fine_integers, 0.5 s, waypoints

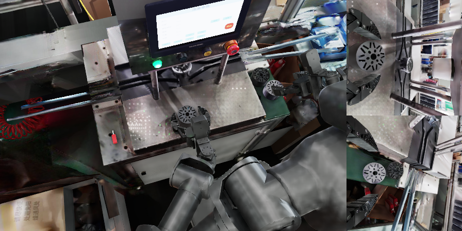R 350 -220 459, 60 9 -79, 13 -99 -1, 105. L 381 186 463, 90 -12 -42, -13 -99 2, 89. Camera 28 394 1423, 35 -15 -93, -40 -92 0
34967,-21991,45924,-29191,-1876,-9912,10520,38143,18634,46279,25782,-1535,16380,8873

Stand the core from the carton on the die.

34970,-21986,45928,-29190,-1874,-9898,10520,37575,18290,45001,22642,-2392,19553,8806
